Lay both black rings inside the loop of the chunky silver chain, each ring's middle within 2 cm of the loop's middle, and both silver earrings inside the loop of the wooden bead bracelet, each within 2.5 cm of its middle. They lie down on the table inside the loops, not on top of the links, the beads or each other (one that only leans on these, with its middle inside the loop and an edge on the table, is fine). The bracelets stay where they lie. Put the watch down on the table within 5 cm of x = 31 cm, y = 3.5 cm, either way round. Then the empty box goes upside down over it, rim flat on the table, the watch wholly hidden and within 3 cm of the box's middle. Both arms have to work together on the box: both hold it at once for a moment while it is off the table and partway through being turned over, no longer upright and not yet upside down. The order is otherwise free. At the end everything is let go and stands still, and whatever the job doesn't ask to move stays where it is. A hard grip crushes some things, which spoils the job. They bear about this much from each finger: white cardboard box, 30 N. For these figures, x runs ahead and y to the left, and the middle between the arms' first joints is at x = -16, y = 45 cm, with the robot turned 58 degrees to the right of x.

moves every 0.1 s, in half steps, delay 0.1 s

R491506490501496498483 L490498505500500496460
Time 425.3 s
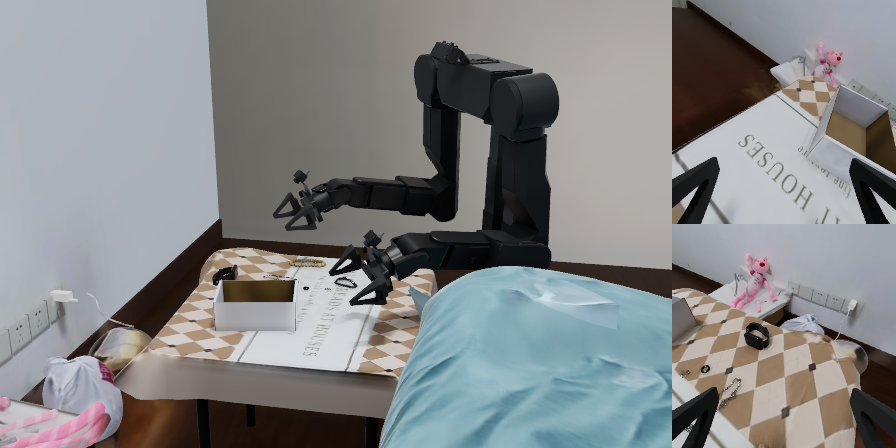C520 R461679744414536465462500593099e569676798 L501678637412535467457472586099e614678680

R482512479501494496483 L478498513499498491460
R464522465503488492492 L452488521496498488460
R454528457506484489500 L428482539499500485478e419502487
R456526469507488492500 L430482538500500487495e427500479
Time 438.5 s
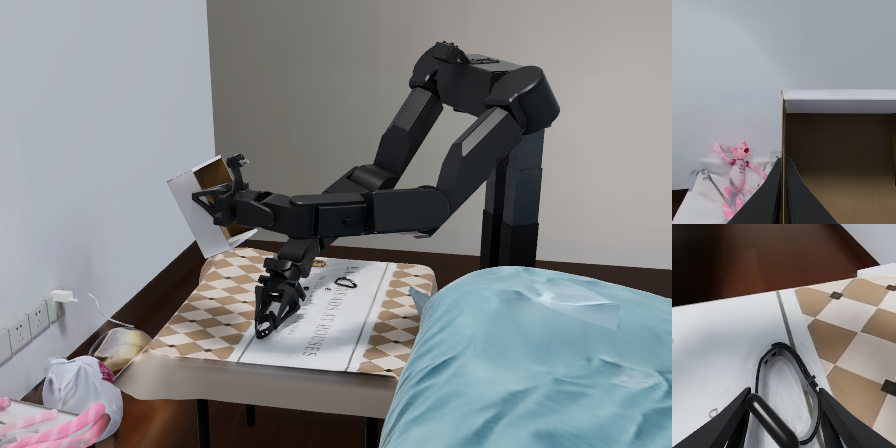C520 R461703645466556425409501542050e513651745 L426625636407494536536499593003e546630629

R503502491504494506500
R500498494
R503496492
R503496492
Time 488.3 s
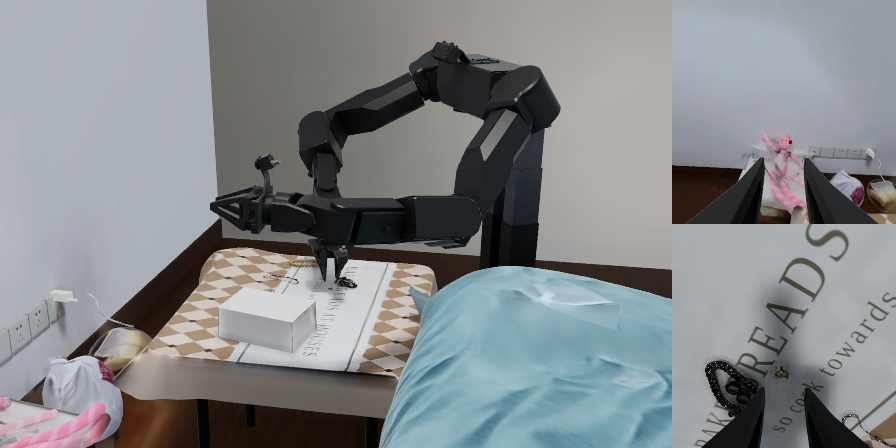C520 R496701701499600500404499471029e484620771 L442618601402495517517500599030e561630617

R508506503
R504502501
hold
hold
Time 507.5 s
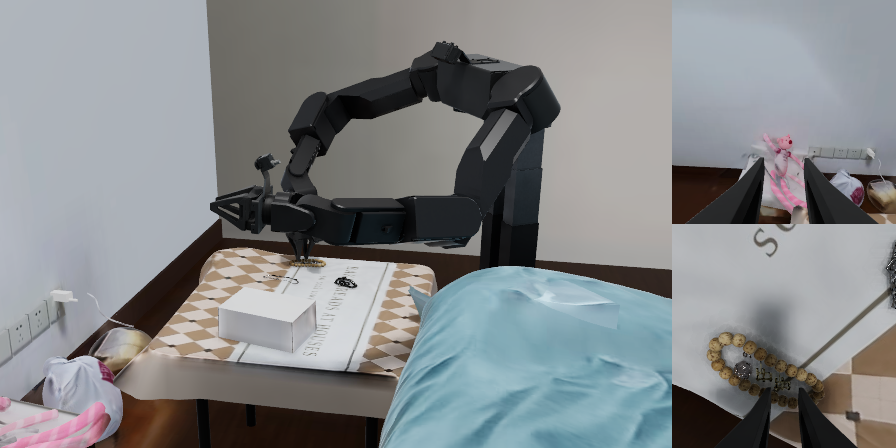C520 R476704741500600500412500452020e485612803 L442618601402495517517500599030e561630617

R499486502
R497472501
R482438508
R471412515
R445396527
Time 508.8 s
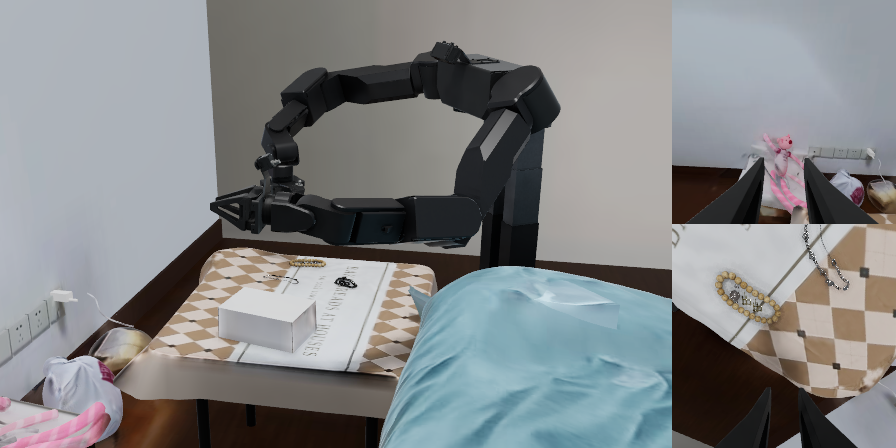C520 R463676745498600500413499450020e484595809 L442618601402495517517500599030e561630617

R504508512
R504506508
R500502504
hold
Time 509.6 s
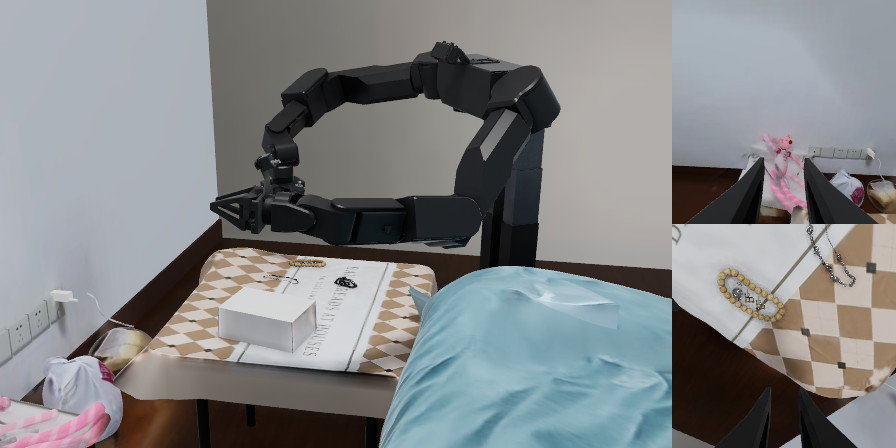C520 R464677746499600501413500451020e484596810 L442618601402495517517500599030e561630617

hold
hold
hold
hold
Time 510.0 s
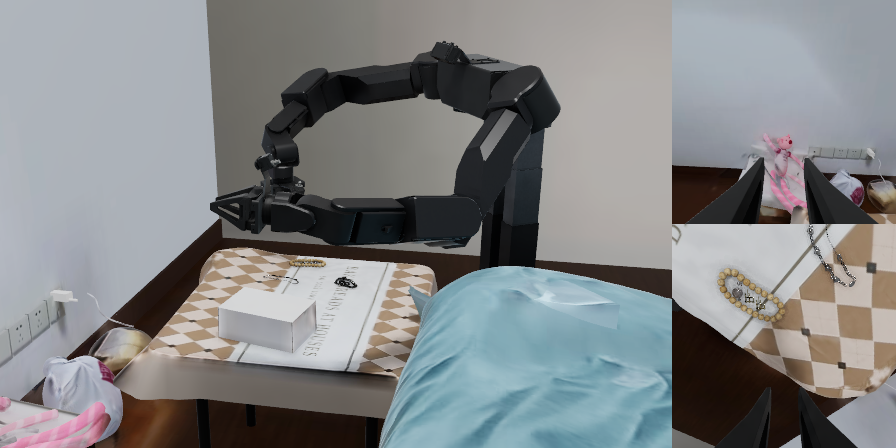C520 R464677746499600501413500451020e484596810 L442618601402495517517500599030e561630617

hold
hold
hold
hold
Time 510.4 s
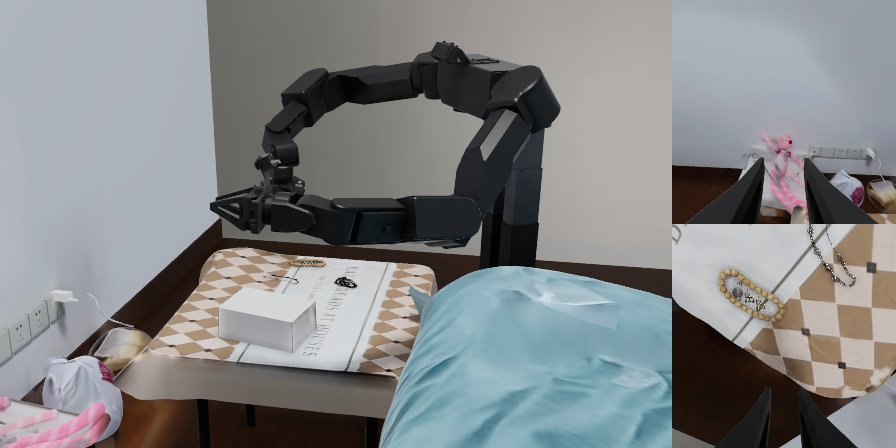C520 R464677746499600501413500451020e484596810 L442618601402495517517500599030e561630617

done
